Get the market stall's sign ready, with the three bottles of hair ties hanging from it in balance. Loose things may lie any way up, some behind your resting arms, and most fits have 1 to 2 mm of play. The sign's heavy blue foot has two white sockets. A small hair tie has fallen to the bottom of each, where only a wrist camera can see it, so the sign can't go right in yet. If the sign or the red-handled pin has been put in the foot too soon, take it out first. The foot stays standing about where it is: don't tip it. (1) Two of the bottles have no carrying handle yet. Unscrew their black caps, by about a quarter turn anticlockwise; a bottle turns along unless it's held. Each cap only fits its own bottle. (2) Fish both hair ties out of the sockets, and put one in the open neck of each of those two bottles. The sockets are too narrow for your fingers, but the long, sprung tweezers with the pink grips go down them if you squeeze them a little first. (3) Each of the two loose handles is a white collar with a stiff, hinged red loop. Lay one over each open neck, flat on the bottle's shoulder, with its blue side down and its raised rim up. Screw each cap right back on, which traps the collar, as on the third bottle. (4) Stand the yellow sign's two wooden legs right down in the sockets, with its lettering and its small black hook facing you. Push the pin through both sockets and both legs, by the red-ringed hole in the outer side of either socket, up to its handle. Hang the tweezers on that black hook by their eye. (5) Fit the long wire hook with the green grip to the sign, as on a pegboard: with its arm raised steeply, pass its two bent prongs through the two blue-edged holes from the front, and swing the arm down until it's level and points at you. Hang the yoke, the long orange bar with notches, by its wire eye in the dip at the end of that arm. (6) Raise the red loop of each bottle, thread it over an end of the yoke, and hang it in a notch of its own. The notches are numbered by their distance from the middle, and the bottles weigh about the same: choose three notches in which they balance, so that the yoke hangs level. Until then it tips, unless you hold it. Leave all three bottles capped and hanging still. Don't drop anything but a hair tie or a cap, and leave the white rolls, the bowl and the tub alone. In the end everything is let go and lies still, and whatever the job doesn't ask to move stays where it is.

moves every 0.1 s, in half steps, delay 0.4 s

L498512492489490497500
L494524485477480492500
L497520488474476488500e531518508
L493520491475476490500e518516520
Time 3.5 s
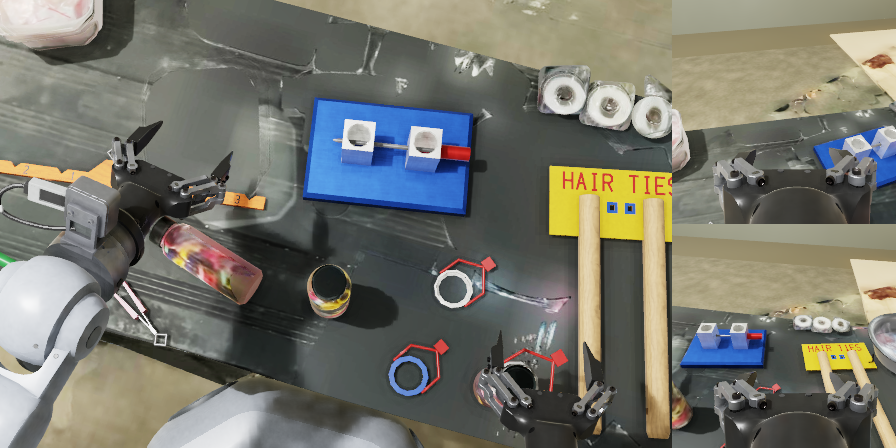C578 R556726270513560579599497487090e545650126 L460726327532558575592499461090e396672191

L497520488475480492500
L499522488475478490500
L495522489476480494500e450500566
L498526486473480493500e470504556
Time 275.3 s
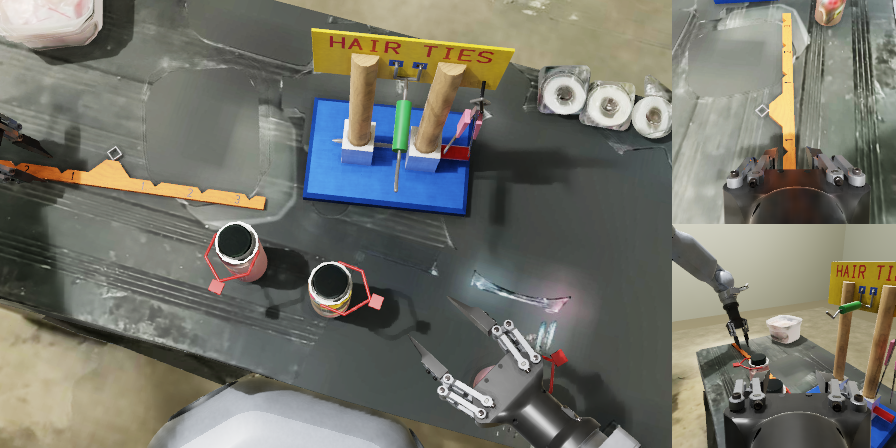C578 R524717274433530568572500570058e619621198 L400772330549587495488501401035e374648268

L504500501
hold
hold
L504504501
L509510502
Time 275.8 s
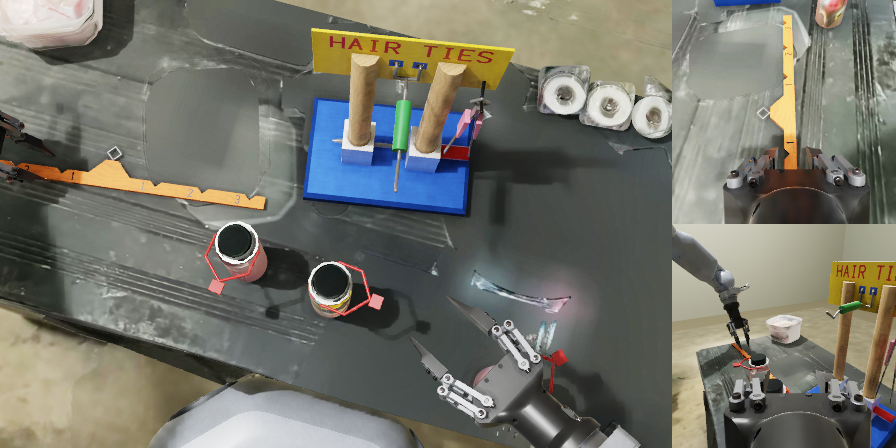C578 R524717274433530568572500570058e619621198 L401772331550586495488501401035e375648268

L509510502
L507510502
L504512501
L506510500
L504510501
L505512503
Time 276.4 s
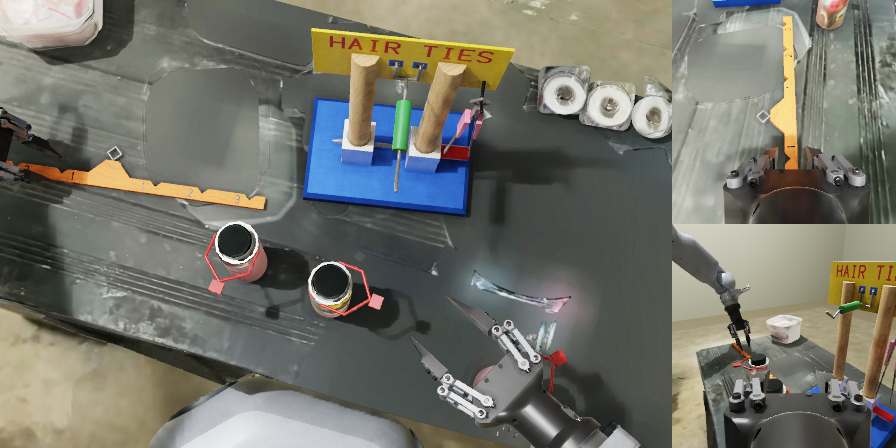C578 R524717274433530568572500570058e619621198 L403774331550586495488501401035e376649269

L506512500
L506510500
L504512501498502501500
L504512501
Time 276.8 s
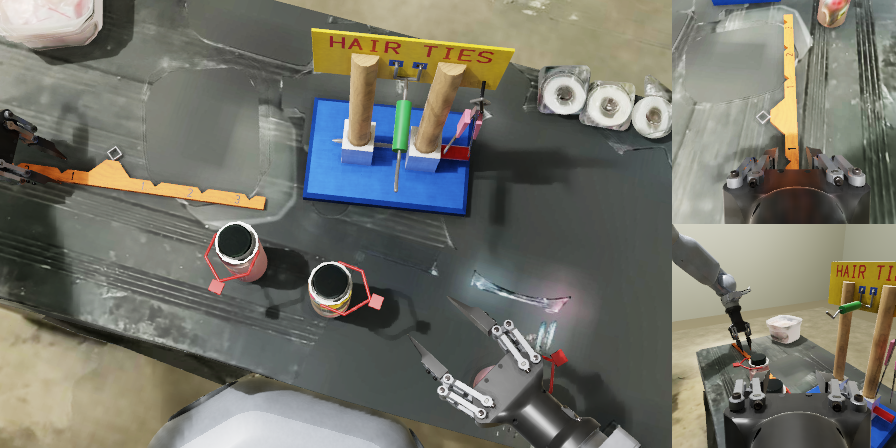C578 R524717274433530568572500570058e619621198 L404776331550586495488501401035e377650269

L504512501
L499512498
L504510499
L504512501
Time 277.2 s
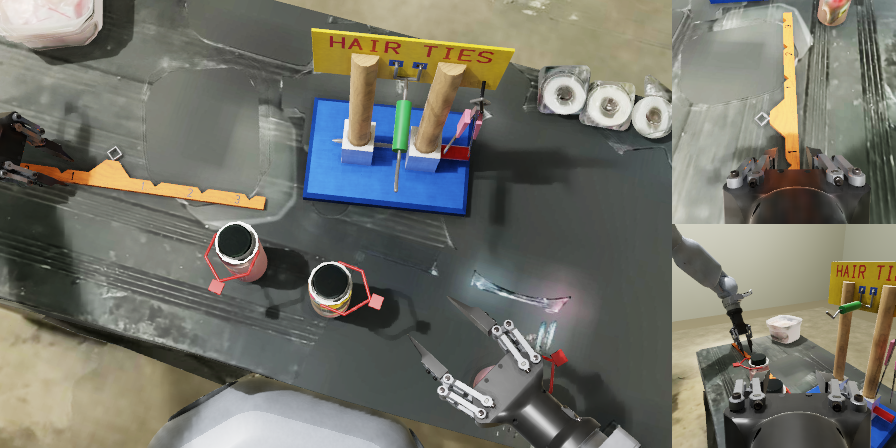C578 R524717274433530568572500570058e619621198 L406778331551586494487500401035e381652271

L504514501
L502510501
L499506502
L496508501
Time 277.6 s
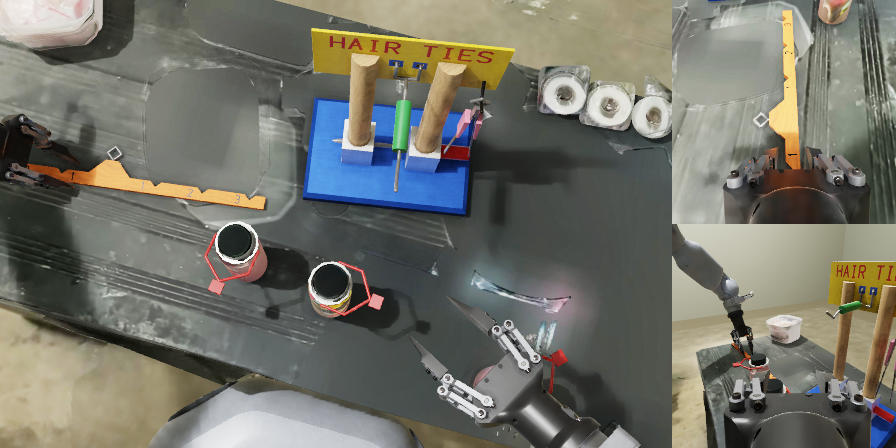C578 R524717274433530568572500570058e619621198 L407780331550586493487500401035e383654272

L498510501
L498508501
L500500500
L500500500
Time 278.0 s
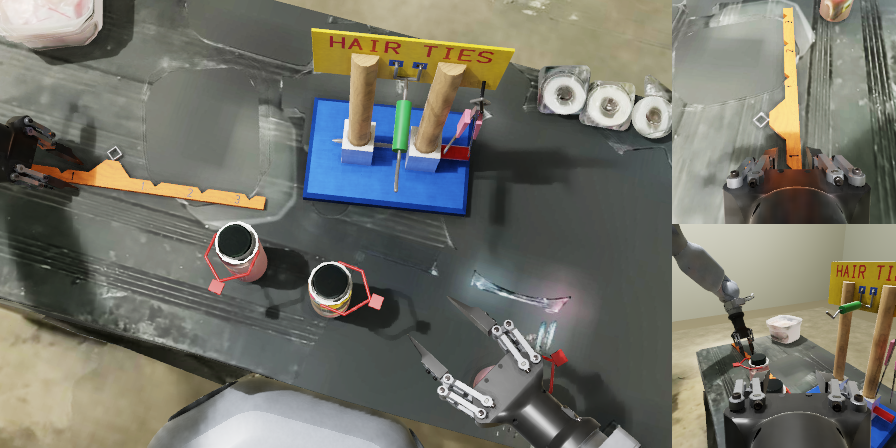C578 R524717274433530568572500570058e619621198 L408782331550586493487500401035e386655273

hold
hold
L497500497
L495498495
